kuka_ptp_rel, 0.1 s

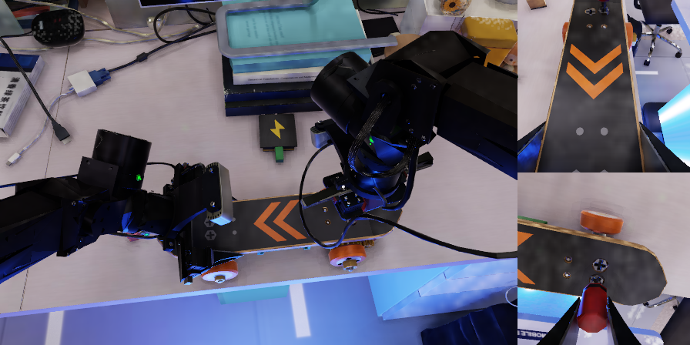R joints 29 103 88 -75 0 16, 283 -139 113, -2 -2 -100, 23 -97 2, 22. L joints -23 100 56 -14 46 53, 294 34 69, 0 -81 -58, -100 -1 1, 80. Camera 77 17 605, 49 -5 -87, -11 -99 0

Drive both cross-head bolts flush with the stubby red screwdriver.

R: PTP_REL {A1 -0.05, A2 -0.07, A3 -0.11, A4 0.06, A5 -0.04, A6 11.93}
R: GRIP(0.0)
L: GRIP(38.8)
